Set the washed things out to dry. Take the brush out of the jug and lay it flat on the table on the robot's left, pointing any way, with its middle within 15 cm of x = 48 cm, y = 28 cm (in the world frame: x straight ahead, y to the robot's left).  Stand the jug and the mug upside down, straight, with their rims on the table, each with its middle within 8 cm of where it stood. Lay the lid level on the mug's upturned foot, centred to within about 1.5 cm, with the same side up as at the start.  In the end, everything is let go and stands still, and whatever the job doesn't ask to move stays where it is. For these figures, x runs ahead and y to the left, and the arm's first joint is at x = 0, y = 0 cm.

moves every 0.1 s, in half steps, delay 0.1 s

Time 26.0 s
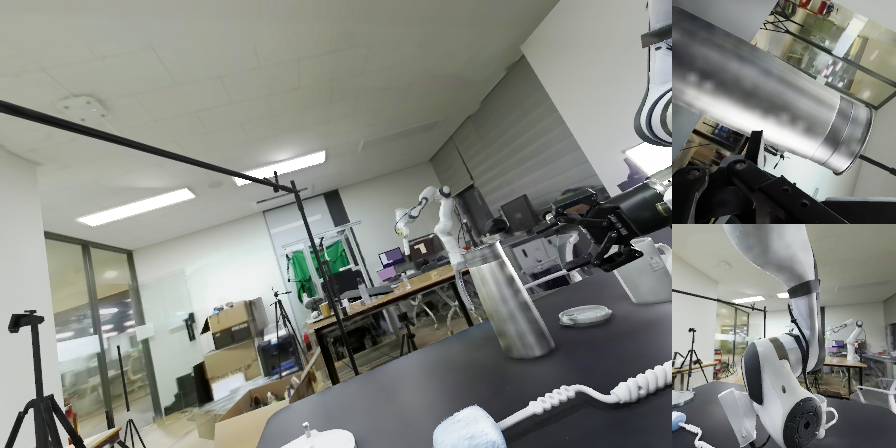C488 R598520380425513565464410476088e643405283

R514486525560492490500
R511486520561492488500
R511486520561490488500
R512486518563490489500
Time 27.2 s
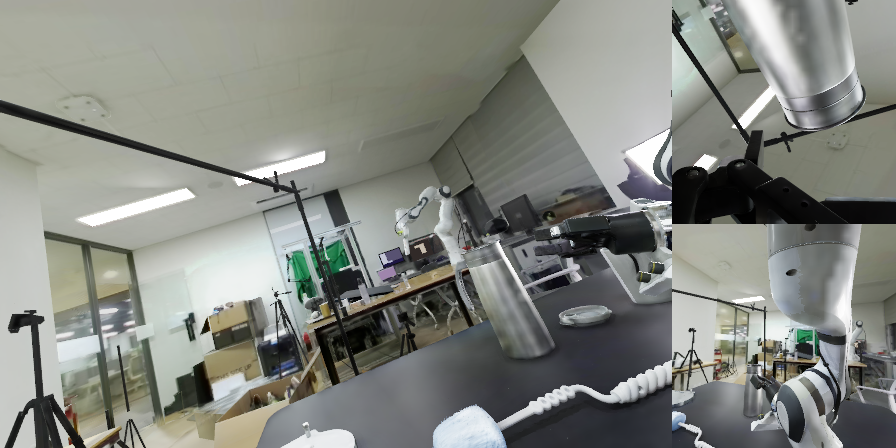C488 R601516392419477554456463418088e656430292

R498494506558492489500
R494496504554492489500
R494496500545492490500
R494496498538492492500
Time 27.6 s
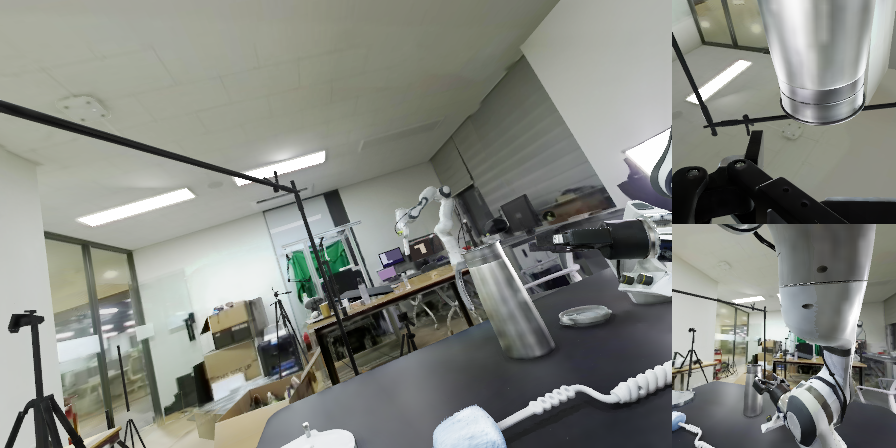C488 R601516394416469545456488411088e658438294

R496494494526494493500
R499492493519494495500e510522496
R498492488514494497500e511514494
R500490489513494499500
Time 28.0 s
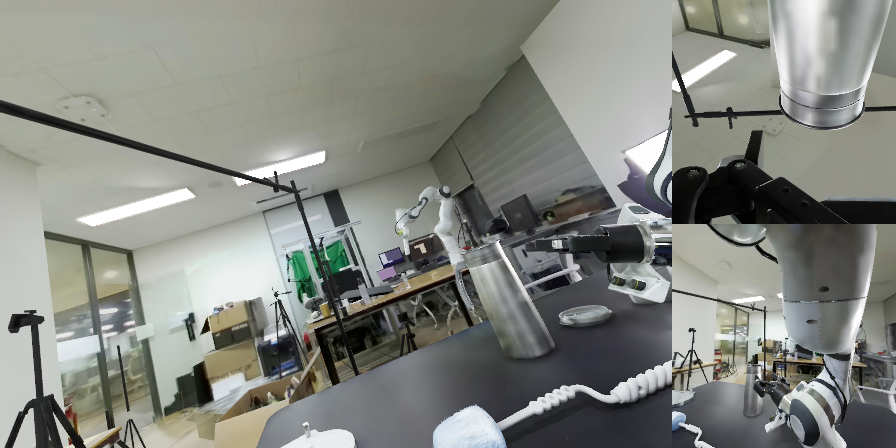C488 R600516394415467542457495410088e658442295

R503492488512496498500
R506492490509498499500
R506492491506500500500
R505494493
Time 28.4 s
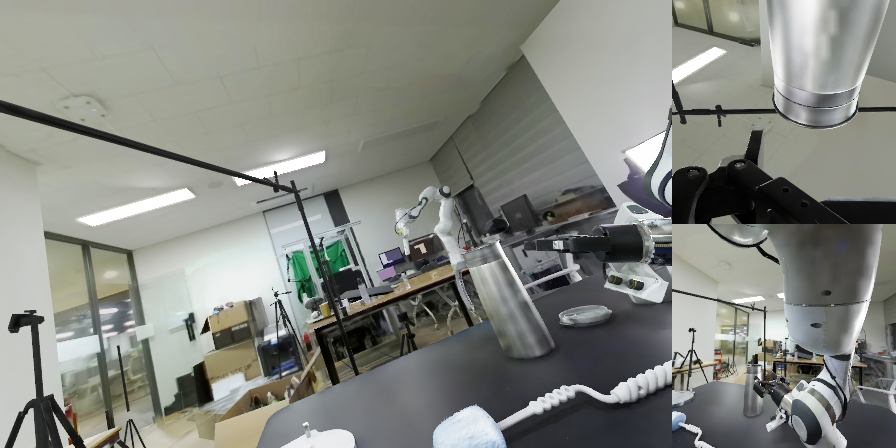C488 R601515393414467539459499409088e659443295

R500496496
hold
R496500500
R496500500
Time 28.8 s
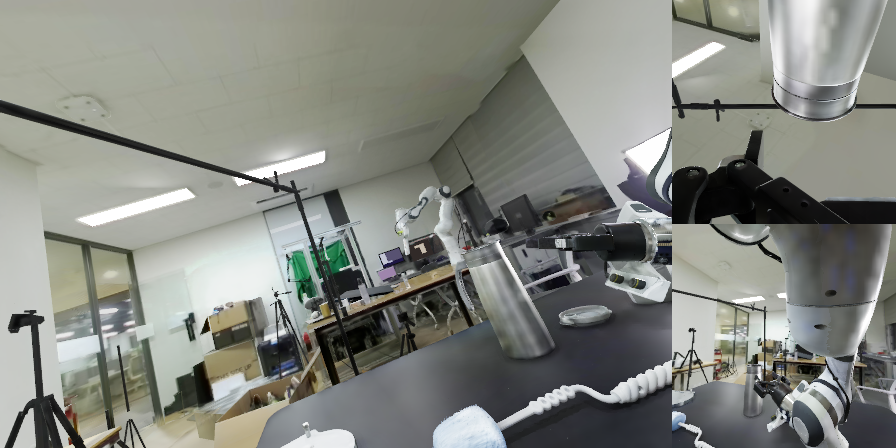C488 R601515393415466539458500409088e659443294

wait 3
R480502507
R462504515
R442506526
R428510535
